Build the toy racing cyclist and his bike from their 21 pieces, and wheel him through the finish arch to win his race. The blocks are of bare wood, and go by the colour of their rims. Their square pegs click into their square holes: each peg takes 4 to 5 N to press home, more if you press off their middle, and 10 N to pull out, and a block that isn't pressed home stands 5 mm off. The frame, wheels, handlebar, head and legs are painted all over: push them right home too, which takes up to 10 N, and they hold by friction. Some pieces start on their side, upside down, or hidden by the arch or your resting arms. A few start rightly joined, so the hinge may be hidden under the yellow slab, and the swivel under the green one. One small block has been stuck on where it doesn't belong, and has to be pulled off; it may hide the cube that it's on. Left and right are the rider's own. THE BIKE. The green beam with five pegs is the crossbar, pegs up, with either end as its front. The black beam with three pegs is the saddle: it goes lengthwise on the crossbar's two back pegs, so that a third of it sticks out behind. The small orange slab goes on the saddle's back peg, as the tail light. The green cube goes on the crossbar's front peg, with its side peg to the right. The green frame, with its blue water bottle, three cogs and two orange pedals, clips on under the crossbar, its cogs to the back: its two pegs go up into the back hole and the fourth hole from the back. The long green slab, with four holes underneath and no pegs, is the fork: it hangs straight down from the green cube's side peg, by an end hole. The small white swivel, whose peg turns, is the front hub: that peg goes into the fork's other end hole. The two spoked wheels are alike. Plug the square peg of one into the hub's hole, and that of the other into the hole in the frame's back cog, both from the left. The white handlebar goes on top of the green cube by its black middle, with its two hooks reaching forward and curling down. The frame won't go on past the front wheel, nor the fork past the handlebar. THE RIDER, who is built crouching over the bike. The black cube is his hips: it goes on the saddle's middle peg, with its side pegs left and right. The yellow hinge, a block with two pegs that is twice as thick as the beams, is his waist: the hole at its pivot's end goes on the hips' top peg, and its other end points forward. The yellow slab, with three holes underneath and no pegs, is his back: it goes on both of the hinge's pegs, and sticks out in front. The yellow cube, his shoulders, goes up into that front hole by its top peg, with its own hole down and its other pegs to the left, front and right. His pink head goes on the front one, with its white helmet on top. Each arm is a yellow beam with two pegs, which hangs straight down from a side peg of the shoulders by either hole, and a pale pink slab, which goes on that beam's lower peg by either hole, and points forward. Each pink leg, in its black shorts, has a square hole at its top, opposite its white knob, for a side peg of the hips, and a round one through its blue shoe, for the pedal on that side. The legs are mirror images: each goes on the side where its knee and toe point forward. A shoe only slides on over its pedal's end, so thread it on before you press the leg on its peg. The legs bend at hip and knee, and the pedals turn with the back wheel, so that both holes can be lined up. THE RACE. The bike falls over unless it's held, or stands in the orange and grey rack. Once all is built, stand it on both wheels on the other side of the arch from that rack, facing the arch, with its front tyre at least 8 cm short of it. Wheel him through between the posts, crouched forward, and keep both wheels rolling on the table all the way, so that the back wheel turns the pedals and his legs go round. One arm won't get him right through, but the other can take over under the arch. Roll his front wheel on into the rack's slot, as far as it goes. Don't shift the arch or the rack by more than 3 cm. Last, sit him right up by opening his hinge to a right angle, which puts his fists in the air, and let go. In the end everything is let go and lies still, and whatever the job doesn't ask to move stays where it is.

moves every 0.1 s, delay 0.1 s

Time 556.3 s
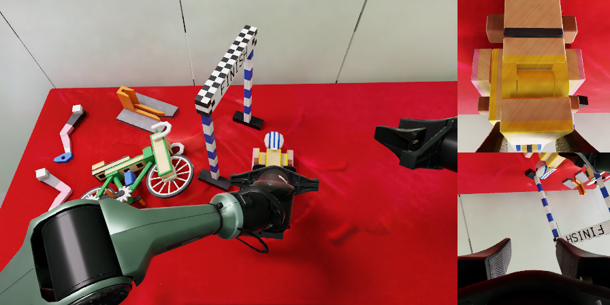C558 R559604323444547569417470453052 L517652330513570570401504515031

R501502499 L496507501502500502490
L496502501
L496500500
L495501500
L495500500
